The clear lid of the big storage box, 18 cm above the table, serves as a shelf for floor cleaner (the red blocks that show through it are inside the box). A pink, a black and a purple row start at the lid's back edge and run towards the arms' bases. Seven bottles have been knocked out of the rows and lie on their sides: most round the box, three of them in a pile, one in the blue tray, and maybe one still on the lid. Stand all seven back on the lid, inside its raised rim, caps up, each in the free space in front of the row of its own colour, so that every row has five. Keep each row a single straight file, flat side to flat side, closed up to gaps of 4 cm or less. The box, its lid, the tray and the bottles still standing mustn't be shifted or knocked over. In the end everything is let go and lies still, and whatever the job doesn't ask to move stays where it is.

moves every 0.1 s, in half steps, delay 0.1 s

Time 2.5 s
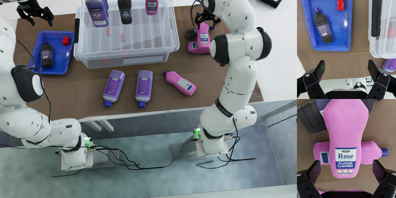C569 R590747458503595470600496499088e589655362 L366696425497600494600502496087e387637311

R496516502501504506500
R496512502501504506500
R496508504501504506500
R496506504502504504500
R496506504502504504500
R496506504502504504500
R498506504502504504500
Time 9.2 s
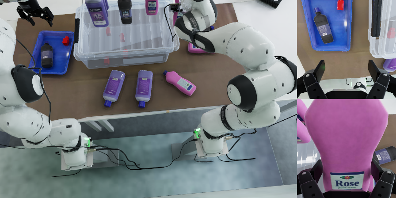C569 R541705458495579561600503504080e590635313 L366696425497600494600502496087e387637311

R434434498548498498490
R444438499544498498490
R452440502542498498490
R460442502538498497490
R463442505536500499490
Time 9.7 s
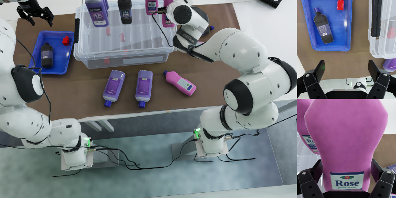C569 R527701458493563578600503506080e587635311 L366696425497600494600502496087e387637311

R465444509534500499490
R465442513534500499490
R460438519536498499490
R458438524538498499490
R451444530538498499490
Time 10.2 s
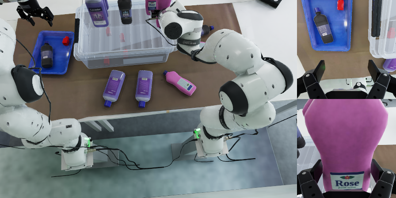C569 R518700456492549587600502508080e583635312 L366696425497600494600502496087e387637311

R449448538538500499490
R446458545534500499490
R445464553530500501490
R457474560522500500490
R468480563516500501490
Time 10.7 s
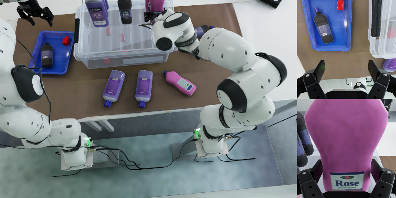C569 R509702459493536593600500508080e582636318 L366696425497600494600502496087e387637311

R476480562514500501490
R483472555514500501490
R486468549514500501490
R486462541516498499490
R489460539516498499490
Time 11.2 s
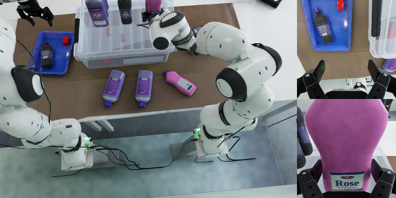C569 R508708464492537593600501508080e582638326 L366696425497600494600502496087e387637311

R489460537516500499490
R491458535516500501490
R489458535516500501490
R489460535514500501490
R491460533514500499490
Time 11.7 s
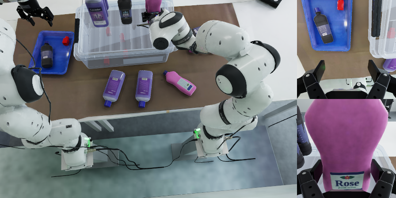C569 R508709465492536593600501508080e583638329 L366696425497600494600502496087e387637311

R491460531514500499490
R491460529514500499490
R492460527512500499490
R492460527512500501490
R494458528512500501490
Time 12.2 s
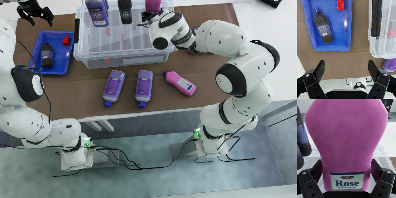C569 R508709466492536593600500508080e583638330 L366696425497600494600502496087e387637311

R492462523512500501490
R494468518508500501490
R495480508
R498490500
R500498496
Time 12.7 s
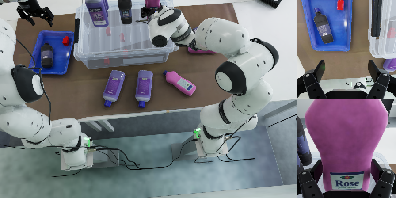C569 R506704470492531595600501508080e583639331 L366696425497600494600502496087e387637311

R502502496
R502502496
R504502496
R504502496
R506510501
R506518503500504498490
R506526503
R504530500
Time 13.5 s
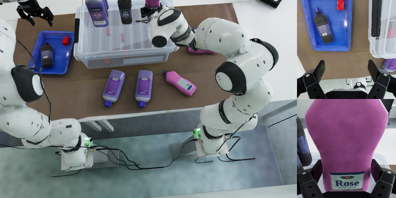C569 R507705470494531595600500507080e583639332 L366696425497600494600502496087e387637311

R500526500
R500522498
R500518498
R500518498
R500518496
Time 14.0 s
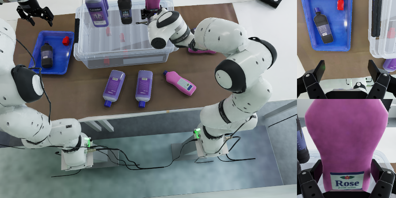C569 R507709470494531595600500507080e583640334 L366696425497600494600502496087e387637311

R500518496
R500516496
R502516496
R502516496
R502516496
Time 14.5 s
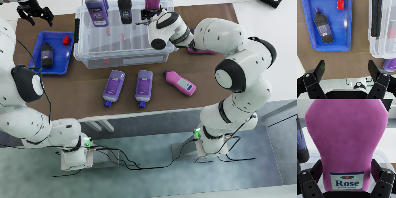C569 R507709470494530595600500507080e582640334 L366696425497600494600502496087e387637311

R502516496
R502516496
R500516496
R500516496
R500516496
R500516496
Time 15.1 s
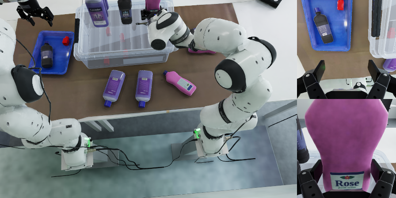C569 R507709470494530595600500506080e582640334 L366696425497600494600502496087e387637311

R500516498
R500516498
R500516498498498500514
R500516498498498500508
R500514498498500500508
R500514498496500500507
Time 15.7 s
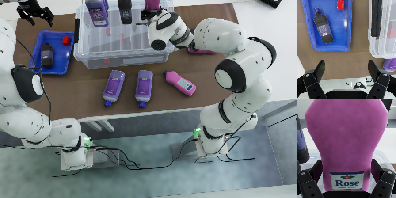C569 R507711470494530595600500507088e582640334 L366696425497600494600502496087e387637311

hold
R500490502
R500486502
R500486502
R500486502
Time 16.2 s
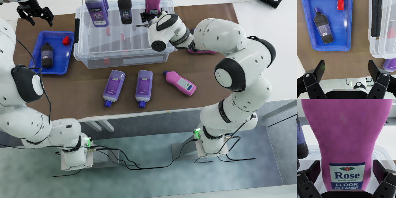C569 R507712470494531595600500507088e582640335 L366696425497600494600502496087e387637311

R500490502
R500494500
R501472486
R502450472
R511434447494504503500
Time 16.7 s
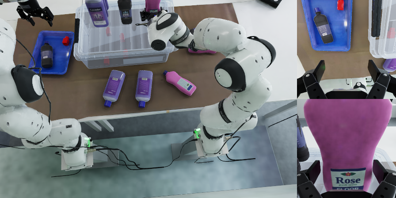C569 R506710470494531595600501507088e582639332 L366696425497600494600502496087e387637311

R518424427491508509500
R537440417482516517500
R556464415476522520500
R575490422472528524500
R587506429470528525500
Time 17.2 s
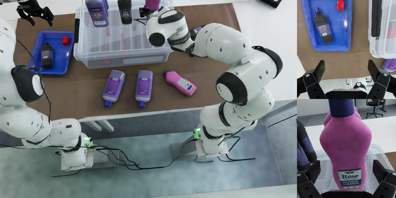C569 R510700458499544590599515494088e582636318 L366696425497600494600502496087e387637311

R592522440469530527500
R593528448469528529500
R592534454467528529500
R592538458467528531500
R592540462467528531500
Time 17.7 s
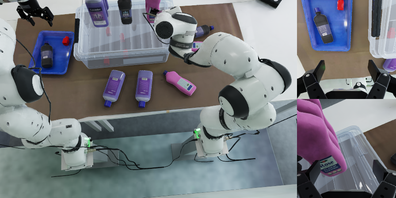C569 R523704452504561579592529473088e583635309 L366696425497600494600502496087e387637311

R592542464469528531500
R593546466469528531500
R593548468467528529500
R593550468467528529500
R593550468465528529500
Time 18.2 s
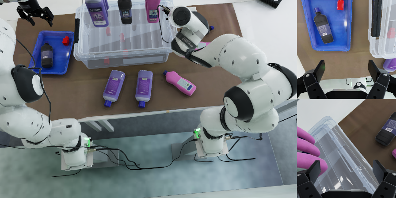C569 R539711450502577564577539450088e587635306 L366696425497600494600502496087e387637311

R591552470465528529500
R589552470465528529500
R587552471465528531500
R583554473465528531500
R580556475465526533500
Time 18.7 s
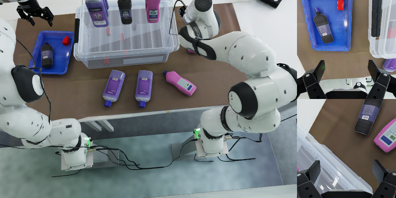C569 R557719448496588547557540428088e592635307 L366696425497600494600502496087e387637311

R576558479463526533500
R574560484463526533500
R571562490463526533500
R568562498463526533500
R568560504463526533500
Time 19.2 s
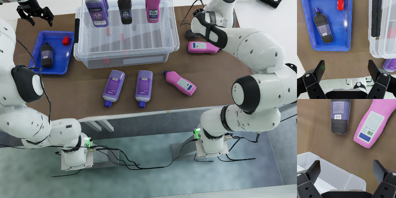C569 R572728444484594529534533412088e595635311 L366696425497600494600502496087e387637311

R566562506463526533500
R568560508463526533500
R563560510465524533500
R561560509465524533500
R553558509467522531500
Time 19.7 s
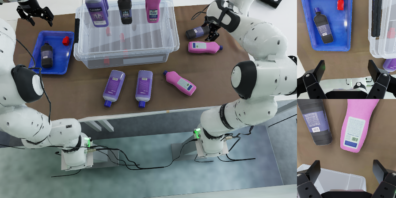C569 R585738443468594513511517402088e596636322 L366696425497600494600502496087e387637311

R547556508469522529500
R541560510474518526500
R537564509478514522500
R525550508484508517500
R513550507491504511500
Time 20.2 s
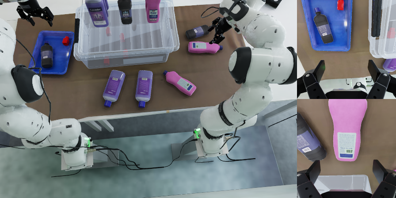C569 R594748443456590504497503400088e597639333 L366696425497600494600502496087e387637311

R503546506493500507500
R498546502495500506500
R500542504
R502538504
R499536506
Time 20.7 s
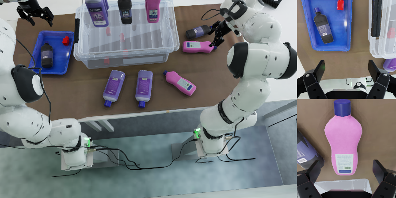C569 R594754443455589501497500400088e597641339 L366696425497600494600502496087e387637311

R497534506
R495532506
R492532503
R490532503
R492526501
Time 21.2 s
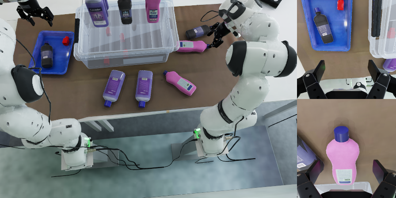C569 R594757444455589501497500400088e597642341 L366696425497600494600502496087e387637311

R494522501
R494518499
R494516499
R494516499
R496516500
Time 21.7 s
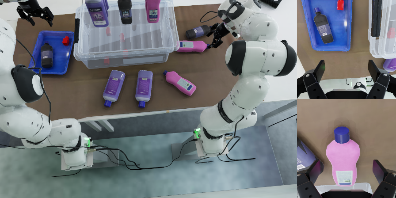C569 R594758444454589501497500400088e597642342 L366696425497600494600502496087e387637311

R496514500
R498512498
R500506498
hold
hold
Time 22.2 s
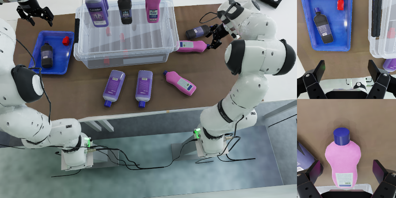C569 R593761444454589501497500400088e597642343 L366696425497600494600502496087e387637311

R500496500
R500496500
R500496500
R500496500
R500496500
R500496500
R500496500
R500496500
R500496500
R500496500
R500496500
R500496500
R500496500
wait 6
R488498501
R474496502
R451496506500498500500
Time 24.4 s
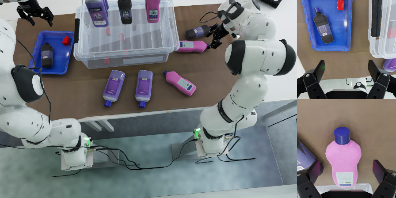C569 R592760444453588502497500400088e596642342 L366696425497600494600502496087e387637311

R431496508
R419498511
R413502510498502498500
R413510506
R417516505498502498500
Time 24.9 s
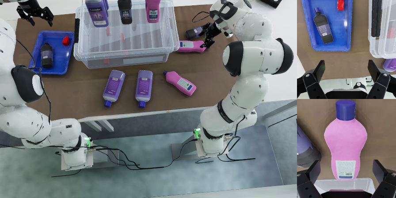C569 R578759446453588501500501400088e594642342 L366696425497600494600502496087e387637311

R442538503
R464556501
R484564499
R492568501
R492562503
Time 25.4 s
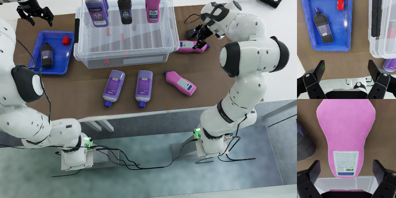C569 R570764446453588501499500400088e592643344 L366696425497600494600502496087e387637311

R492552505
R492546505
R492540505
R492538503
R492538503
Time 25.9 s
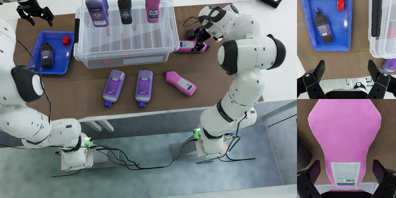C569 R570769446453588501499500400088e591645347 L366696425497600494600502496087e387637311

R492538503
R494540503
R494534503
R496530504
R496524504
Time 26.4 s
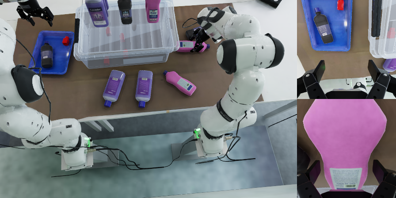C569 R569772446453588501499500400088e591645348 L366696425497600494600502496087e387637311

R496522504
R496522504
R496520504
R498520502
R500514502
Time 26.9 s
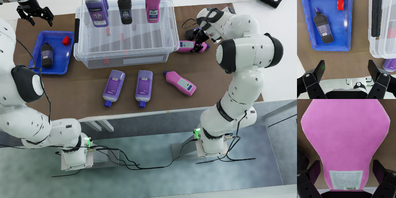C569 R568774446453588501499500400088e590646349 L366696425497600494600502496087e387637311

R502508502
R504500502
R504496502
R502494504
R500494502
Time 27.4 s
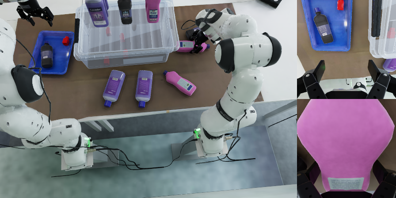C569 R569775446454589501499500400088e590647350 L366696425497600494600502496087e387637311

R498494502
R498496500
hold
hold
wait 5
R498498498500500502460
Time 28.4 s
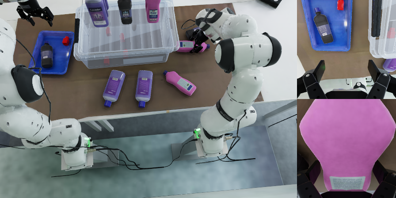C569 R569775447454589501499500400088e590647350 L366696425497600494600502496087e387637311

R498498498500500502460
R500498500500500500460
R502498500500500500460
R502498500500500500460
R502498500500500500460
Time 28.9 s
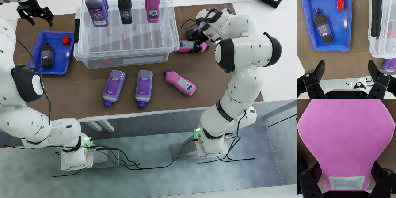C569 R568775446453588501499500400080e590646350 L366696425497600494600502496087e387637311

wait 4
R500470500
R500442500
R508402501509492493490
R518368502515486485490
R528354498524478476490
R533354495529474472490
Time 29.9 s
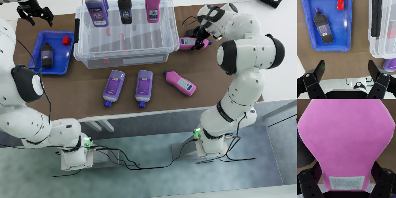C569 R571763448457590503506506400080e591643344 L366696425497600494600502496087e387637311

R531364491531472471490
R529378485531472469490
R521388484531472467490
R515390485535470467490
R505390490537470467490
